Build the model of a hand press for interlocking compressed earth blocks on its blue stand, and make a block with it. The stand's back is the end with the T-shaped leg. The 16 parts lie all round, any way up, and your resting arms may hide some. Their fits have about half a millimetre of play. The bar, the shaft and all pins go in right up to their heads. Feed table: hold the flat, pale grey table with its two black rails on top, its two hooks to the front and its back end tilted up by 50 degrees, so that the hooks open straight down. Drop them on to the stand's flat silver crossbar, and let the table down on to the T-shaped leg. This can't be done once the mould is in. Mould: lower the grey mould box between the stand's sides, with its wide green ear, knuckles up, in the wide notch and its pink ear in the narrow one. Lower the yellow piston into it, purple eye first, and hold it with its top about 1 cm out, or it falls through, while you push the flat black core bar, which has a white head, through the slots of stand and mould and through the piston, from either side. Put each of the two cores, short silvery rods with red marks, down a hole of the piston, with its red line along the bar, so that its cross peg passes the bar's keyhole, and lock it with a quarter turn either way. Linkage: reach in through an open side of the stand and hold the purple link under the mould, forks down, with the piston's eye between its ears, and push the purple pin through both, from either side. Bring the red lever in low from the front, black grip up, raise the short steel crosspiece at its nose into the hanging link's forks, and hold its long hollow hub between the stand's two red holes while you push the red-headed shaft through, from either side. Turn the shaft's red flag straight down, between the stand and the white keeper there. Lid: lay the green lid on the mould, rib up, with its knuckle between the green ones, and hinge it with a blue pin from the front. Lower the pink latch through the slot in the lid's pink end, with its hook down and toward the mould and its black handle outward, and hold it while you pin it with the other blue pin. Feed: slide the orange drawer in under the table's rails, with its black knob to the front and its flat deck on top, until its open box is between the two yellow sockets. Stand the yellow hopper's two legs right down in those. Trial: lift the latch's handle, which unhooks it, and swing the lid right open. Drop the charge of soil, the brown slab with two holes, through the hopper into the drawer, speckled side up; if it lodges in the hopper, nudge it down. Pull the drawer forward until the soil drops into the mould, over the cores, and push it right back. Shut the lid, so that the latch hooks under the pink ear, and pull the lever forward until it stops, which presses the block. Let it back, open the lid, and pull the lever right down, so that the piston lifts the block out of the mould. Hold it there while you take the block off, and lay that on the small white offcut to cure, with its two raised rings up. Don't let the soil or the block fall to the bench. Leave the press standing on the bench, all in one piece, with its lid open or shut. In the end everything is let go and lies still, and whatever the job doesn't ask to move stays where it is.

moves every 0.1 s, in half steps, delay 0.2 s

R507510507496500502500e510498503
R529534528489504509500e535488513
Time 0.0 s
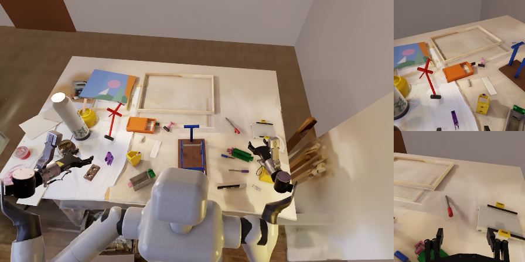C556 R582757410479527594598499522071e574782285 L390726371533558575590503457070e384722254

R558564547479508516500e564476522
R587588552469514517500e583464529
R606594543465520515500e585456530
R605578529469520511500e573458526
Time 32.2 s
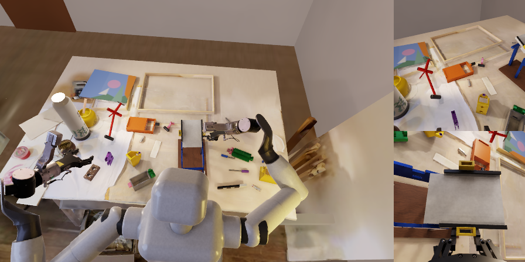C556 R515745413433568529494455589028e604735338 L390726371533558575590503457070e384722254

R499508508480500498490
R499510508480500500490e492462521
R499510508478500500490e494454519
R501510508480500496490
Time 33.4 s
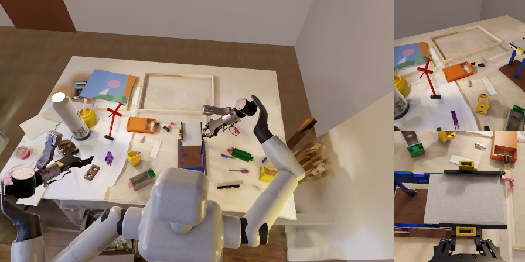C556 R515750416434575499493496600028e596717349 L390726371533558575590503457070e384722254

hold
hold
hold
R502500500500500500521
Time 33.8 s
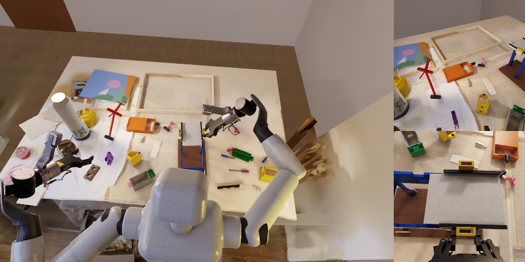C556 R515750416435576498493497600028e596715350 L390726371533558575590503457070e384722254

R502500500500500500521
R500498500500500500516
hold
hold
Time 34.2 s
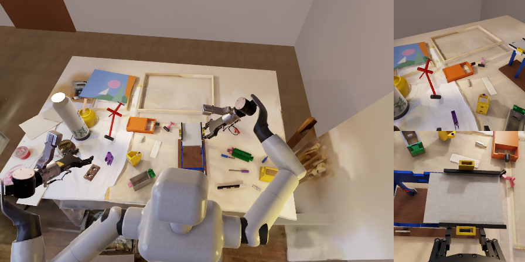C556 R515751417435576498493497600045e596715349 L390726371533558575590503457070e384722254

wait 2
R502496500
R504494500
R514484501
R522474502e509462491
R530464503e511444487
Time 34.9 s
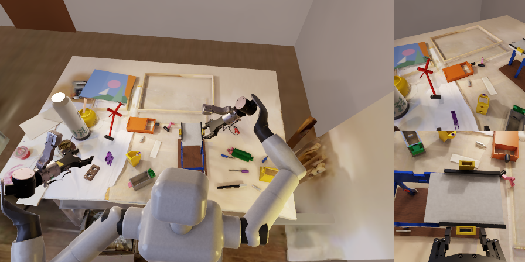C556 R515750416435576498493497600047e596714349 L390726371533558575590503457070e384722254

R539460505
R533466505
R522474504
R512488501
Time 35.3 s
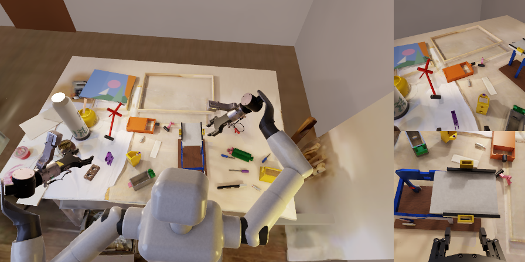C556 R521743417435576498493497600047e598705347 L390726371533558575590503457070e384722254

R506496501
hold
hold
hold
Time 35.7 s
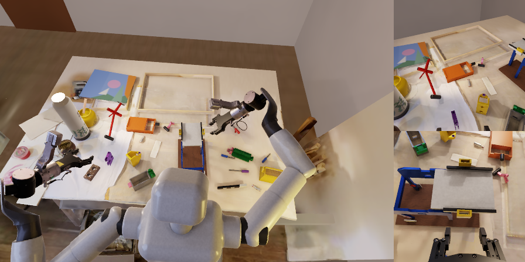C556 R523741417435576498493496600047e598701347 L390726371533558575590503457070e384722254

R476494496500494502500e489494509
R410482486500484504500e457480530
R334472467500470504500e416464552
R288468441502460502500e385454561
R286476423502460500500e374454552
R320486420500466500500e385460535
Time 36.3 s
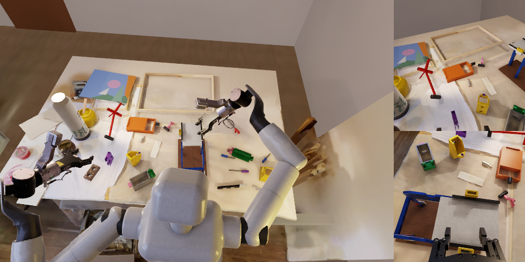C556 R501737412433574489479496598047e588697352 L390726371533558575590503457070e384722254

R386496442500478498500e421474519
R454500476502490498500e465488507
R490500497
hold
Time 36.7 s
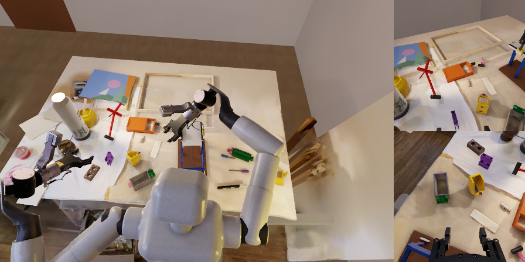C556 R471734400437574476461496592047e569690359 L390726371533558575590503457070e384722254

hold
hold
R487528485498498498500e497514506
R453596444494492497500e492554519
R419664383490484497500e487602529
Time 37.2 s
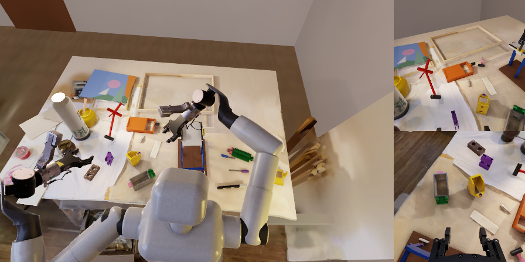C556 R470735399437574476460496591047e568692360 L390726371533558575590503457070e384722254

R402680332486480501500e482630526
R410640323489480507500e481626516
R440580367493484509500e486590505
R474528436494492505500e494542501
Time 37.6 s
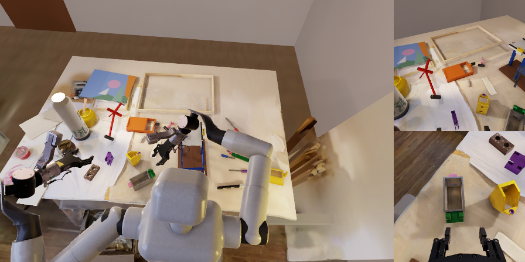C556 R455763378440574468452499588047e566707364 L390726371533558575590503457070e384722254

R493504485
hold
hold
hold
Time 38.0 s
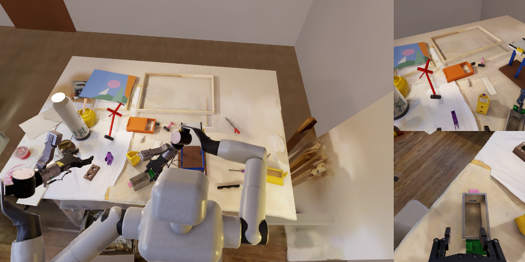C556 R449770366440571463448500585047e564717364 L390726371533558575590503457070e384722254

hold
R498504498500500500477
R496506496500500500477
R491512493500500500484
R487518491
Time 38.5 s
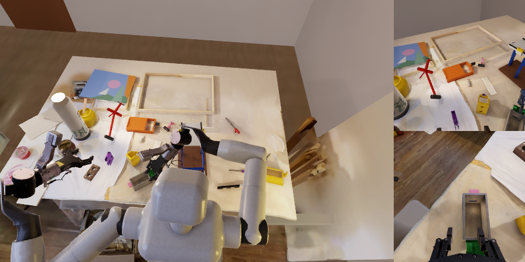C556 R449770366440571463448500585034e564717364 L390726371533558575590503457070e384722254

R485524487
R483526488
R481526486
R481526488
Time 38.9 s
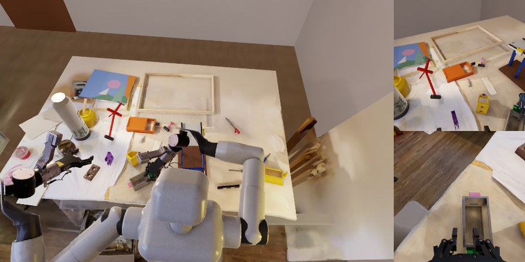C556 R446773364440571463448500585024e562719364 L390726371533558575590503457070e384722254

R483524488
R485522489
R489516491500500500490
R493510495500500500490
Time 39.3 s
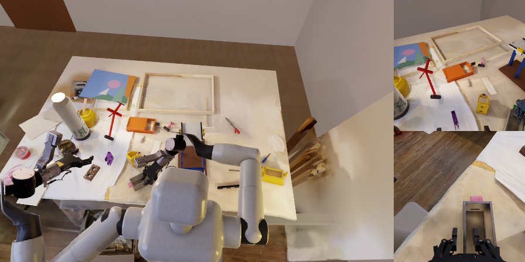C556 R442778362440571463448500585024e558722365 L390726371533558575590503457070e384722254

R498506498500500500493
hold
R500502500500500500485
R500502500500500500485
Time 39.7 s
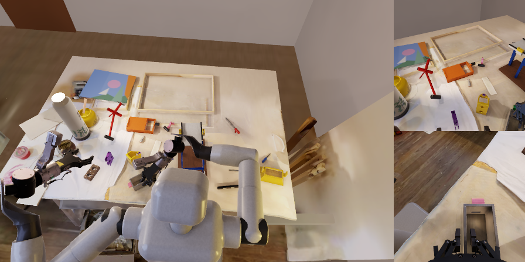C556 R441779361440571463448500585015e557723365 L390726371533558575590503457070e384722254

R500502500502500500493
hold
hold
hold
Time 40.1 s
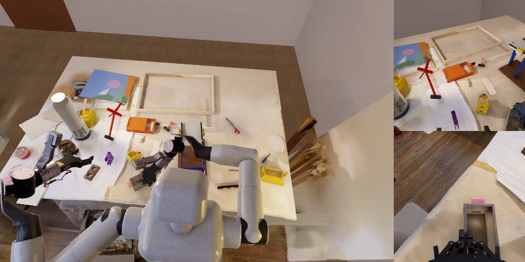C556 R441779361440571463448500585005e557723365 L390726371533558575590503457070e384722254

R500498500
R502494500
R502478500
R500462500
R496436500
R496420500
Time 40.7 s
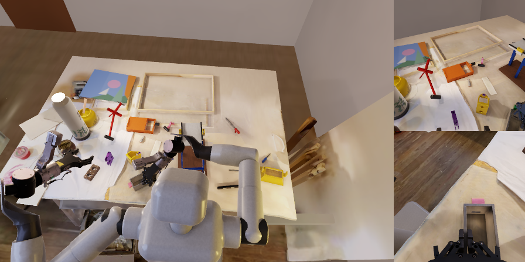C556 R441778361441572464448500585005e557721365 L390726371533558575590503457070e384722254

R498404502
R498398502
R496404502
R496412502
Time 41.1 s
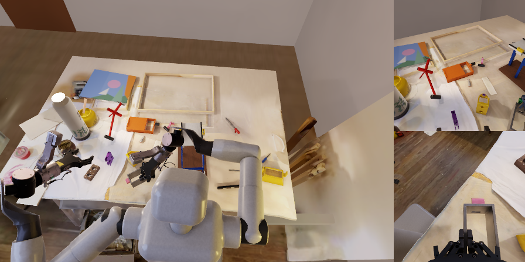C556 R441763360441572463448501585005e558715365 L390726371533558575590503457070e384722254

R498436502
R496454502
R498476500
R498486500
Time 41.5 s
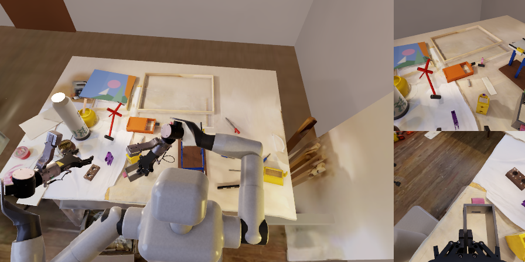C556 R441750361441572464448500585005e558708365 L390726371533558575590503457070e384722254

R498492498
R498492498
R498492498
R498492498
R498492498
R500494500
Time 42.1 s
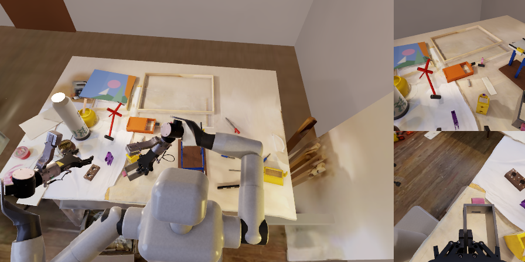C556 R441748361440572464448500585005e557707365 L390726371533558575590503457070e384722254

R500498500
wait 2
R511494505498502500496
R521488508498506500496
R542478518500510502496
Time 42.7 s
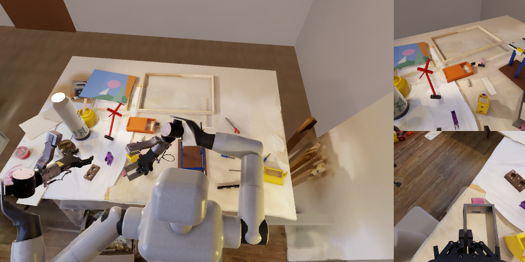C556 R441747361440571464448500585005e558707365 L390726371533558575590503457070e384722254

R557472525502514502496
R546478524502512500496
R546478520500510500496
R556476521500512500496
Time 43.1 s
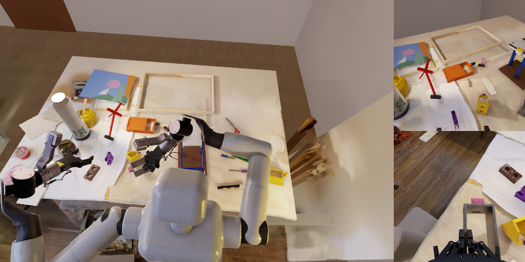C556 R448744363438571467453500588005e565706364 L390726371533558575590503457070e384722254

R561474529500516502496
R561478529500516502496
R565480528500516500496
R565482528500514500496
